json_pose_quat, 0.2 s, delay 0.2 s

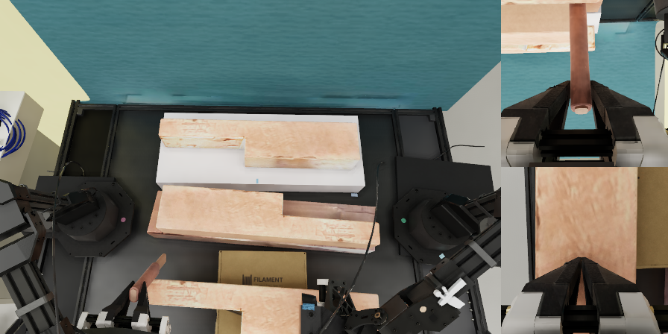R -228 -87 158, 1 50 -87, 100 -4 -1, 0. L -179 248 230, 86 -1 -51, 3 100 2, 18. Camera -182 29 915, 35 1 -94, 2 -100 0
{"right": {"position": [-0.228, -0.087, 0.158], "rotation": [0.181, -0.696, -0.670, -0.185], "gripper": 0.000}, "left": {"position": [-0.179, 0.248, 0.230], "rotation": [0.493, 0.017, 0.870, 0.002], "gripper": 0.018}}

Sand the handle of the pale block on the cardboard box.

{"right": {"position": [-0.225, -0.093, 0.144], "rotation": [0.163, -0.699, -0.673, -0.179]}, "left": {"position": [-0.205, 0.254, 0.227], "rotation": [0.487, 0.010, 0.873, -0.007], "gripper": 0.000}}
